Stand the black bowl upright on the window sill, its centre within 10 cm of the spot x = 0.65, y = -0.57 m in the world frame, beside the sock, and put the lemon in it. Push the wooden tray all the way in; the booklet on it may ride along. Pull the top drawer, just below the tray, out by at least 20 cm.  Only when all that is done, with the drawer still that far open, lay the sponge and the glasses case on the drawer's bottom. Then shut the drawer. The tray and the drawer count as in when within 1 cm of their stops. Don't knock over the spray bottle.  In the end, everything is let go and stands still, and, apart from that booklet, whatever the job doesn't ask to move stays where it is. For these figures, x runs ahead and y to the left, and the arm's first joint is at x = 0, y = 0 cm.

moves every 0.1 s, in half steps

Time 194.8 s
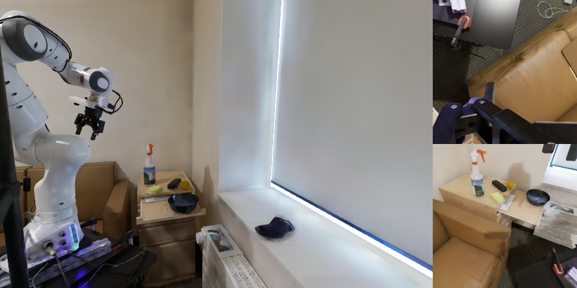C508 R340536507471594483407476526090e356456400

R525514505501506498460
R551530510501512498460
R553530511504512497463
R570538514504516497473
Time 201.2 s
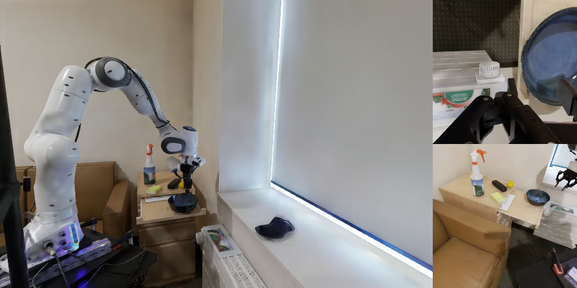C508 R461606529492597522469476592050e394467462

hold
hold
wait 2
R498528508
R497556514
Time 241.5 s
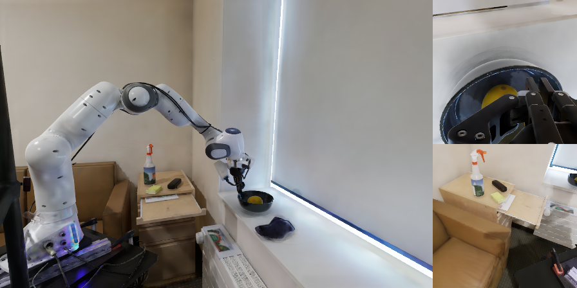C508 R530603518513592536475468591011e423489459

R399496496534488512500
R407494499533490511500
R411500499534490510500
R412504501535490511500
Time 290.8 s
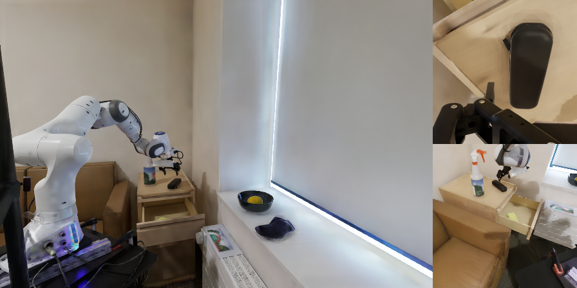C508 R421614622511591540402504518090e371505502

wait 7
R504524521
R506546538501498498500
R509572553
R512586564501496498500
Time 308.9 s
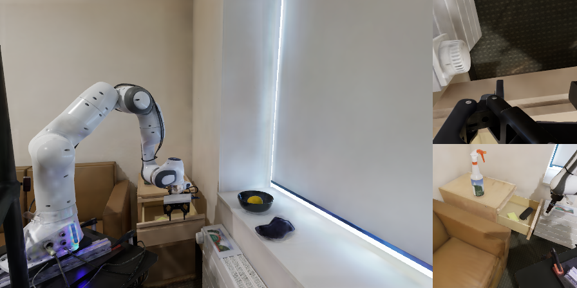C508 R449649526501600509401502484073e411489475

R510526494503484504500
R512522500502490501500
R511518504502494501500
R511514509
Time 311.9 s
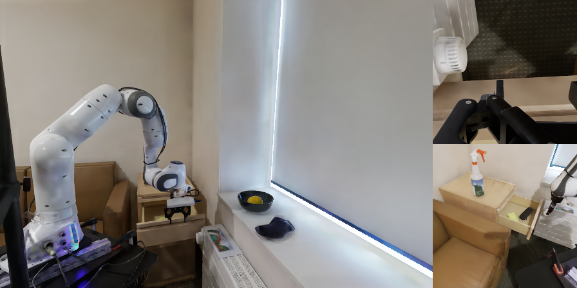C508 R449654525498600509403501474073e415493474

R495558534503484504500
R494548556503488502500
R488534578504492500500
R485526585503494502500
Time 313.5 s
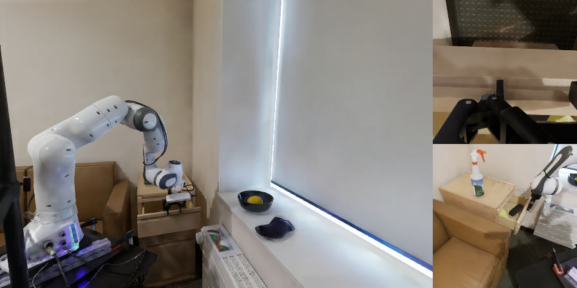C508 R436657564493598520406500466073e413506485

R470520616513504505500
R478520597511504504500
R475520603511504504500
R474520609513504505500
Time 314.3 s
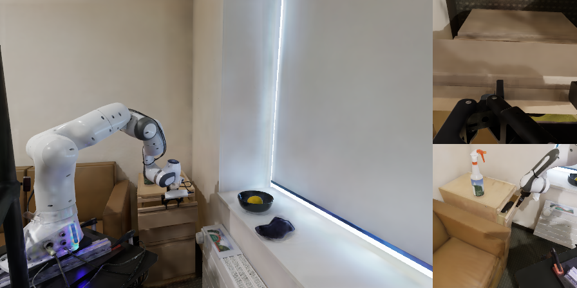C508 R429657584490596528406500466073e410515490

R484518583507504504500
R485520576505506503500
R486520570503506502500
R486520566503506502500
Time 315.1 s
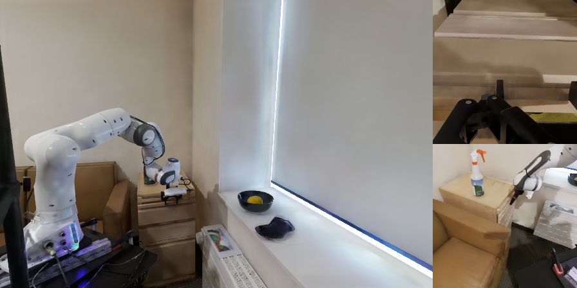C508 R424657598489595530406499466073e406522495

R498520536
R497520537
R496520539
R498520536
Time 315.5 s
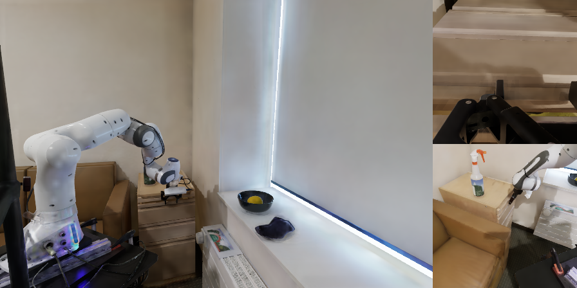C508 R424657600488595529406499466073e405524495

R500520530
R500520525
R499520527
R497520526
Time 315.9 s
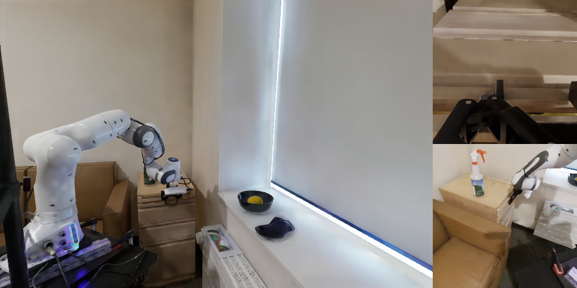C508 R424658601489595529406499467073e404524496

R497520526
R497516526
R497512526
R497508526
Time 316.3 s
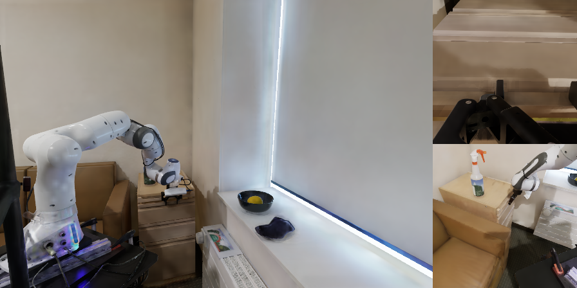C508 R424659601489595529406499467073e404526496

R495506525
R495502525
R494500524
R494498524
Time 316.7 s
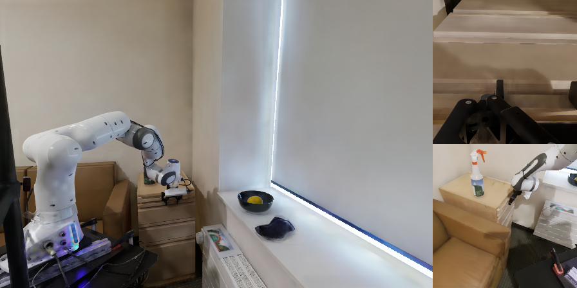C508 R425660601489595528406499467073e404527496

R494498524505502498500
R501492503505502498517
R508484482507502499517
R515478460504502500514
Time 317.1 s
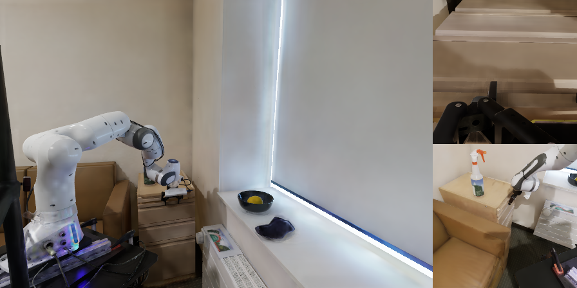C508 R425660601490595530405500468087e404526496

R517474441503500502505
R518472427
R520468424
R512472433
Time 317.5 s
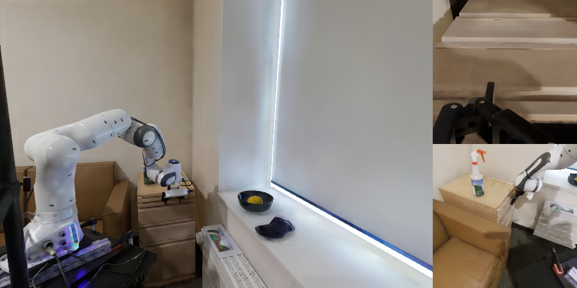C508 R428659597490594531405501469090e407523494

R506472439
R503476445
R502476446
R504478447
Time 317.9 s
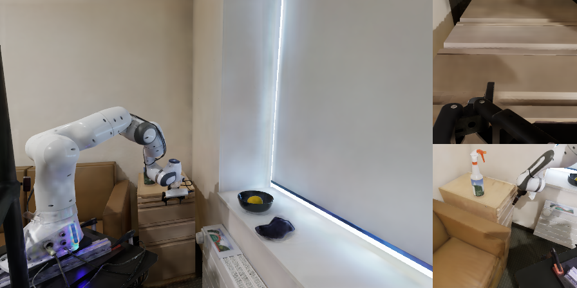C508 R429657593490595531405500469090e408520493

R507478447
R507478447
R506478448
R505480455
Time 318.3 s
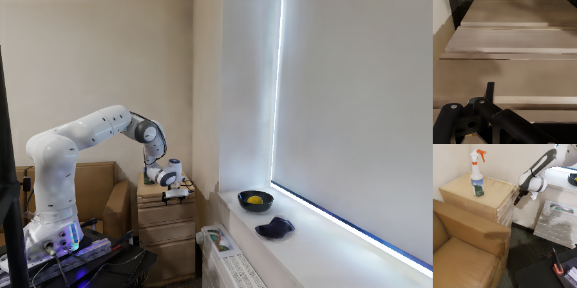C508 R430657590490595531405500469090e409518491

R501480462
R501482466
R500484468
R501484469
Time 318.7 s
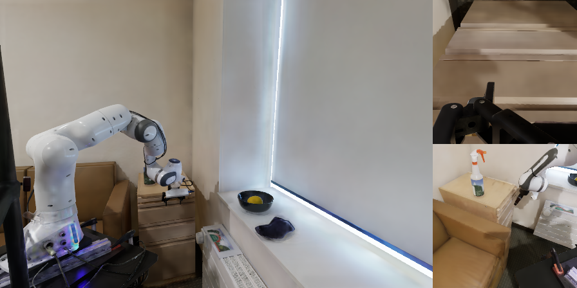C508 R430656590490595531405500469090e410517491

R501484469
R499488469
R493496471
R488504477
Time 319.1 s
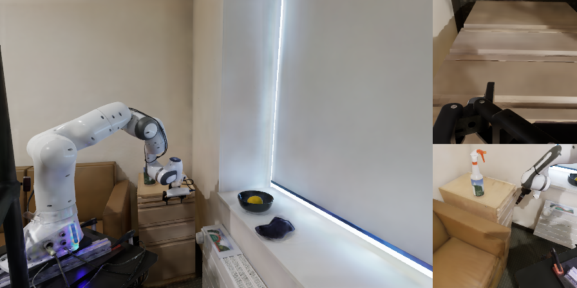C508 R431653587490594531405500468090e411514489

R486508488
R490508497
R496506503
R502504505
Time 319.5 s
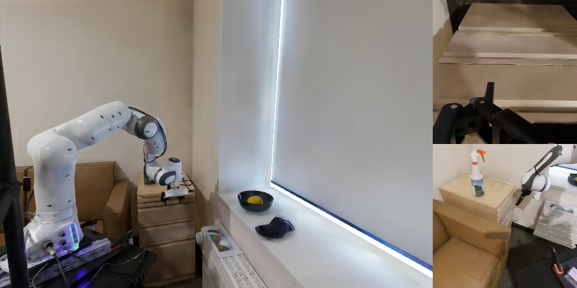C508 R429654585489595531405499467090e411513489

R504502505
R504502505
R504502505
R504502505
R504502505
R504502505
R503504504
R501504503
R501506503
R499506502
R499506502
R500506500
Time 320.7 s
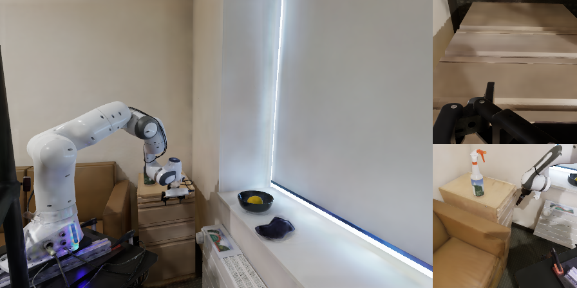C508 R430654586489594531405500468090e411513489

R502504501
hold
hold
hold
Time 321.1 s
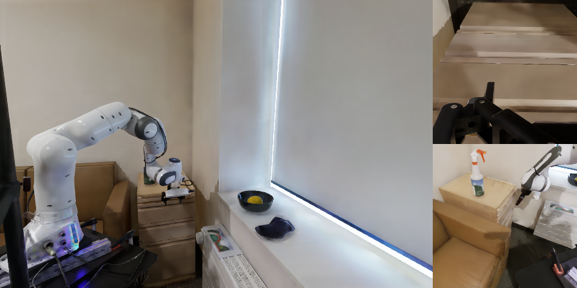C508 R430654586489594531405500468090e411514489

hold
hold
hold
hold
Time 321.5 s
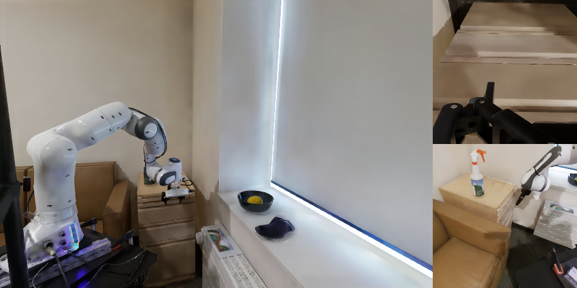C508 R430654586489594531405500468090e411514489

hold
hold
hold
hold
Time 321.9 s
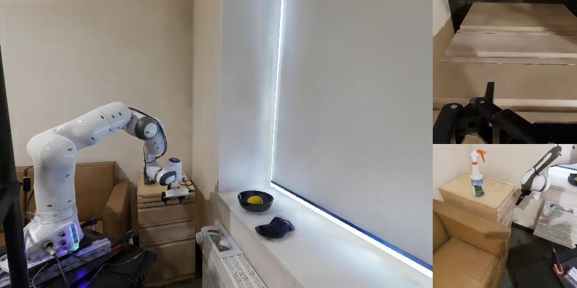C508 R430654586489594531405500468090e411514489

hold
hold
hold
hold
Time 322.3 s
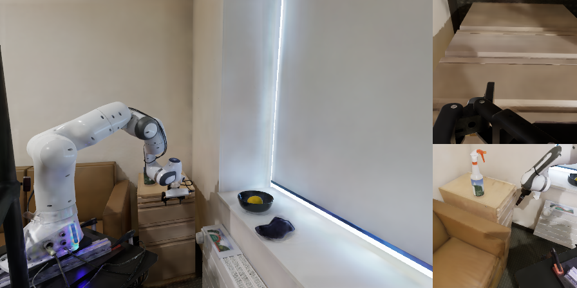C508 R430654586489595531405500468090e411514489

done
